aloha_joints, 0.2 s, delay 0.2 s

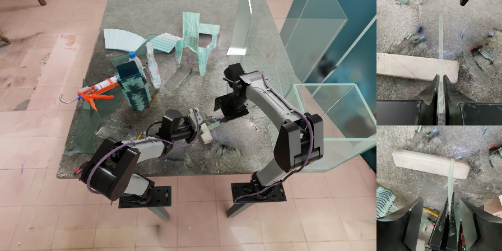R joints 17 89 74 -62 -4 87, 291 -91 152, 19 13 -97, -92 -33 -22, 53. L joints -31 78 23 28 30 16, 251 -11 86, 40 -83 -40, -91 -42 -3, 5. Camera -169 43 868, 50 0 -87, -4 -100 -2
[-0.539, 1.360, 0.395, 0.491, 0.531, 0.281, 0.06, 0.298, 1.551, 1.288, -1.086, -0.068, 1.524, 0.61]

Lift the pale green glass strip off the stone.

[-0.541, 1.347, 0.515, 0.321, 0.518, 0.414, 0.00, 0.314, 1.596, 1.308, -1.101, -0.074, 1.531, 0.62]
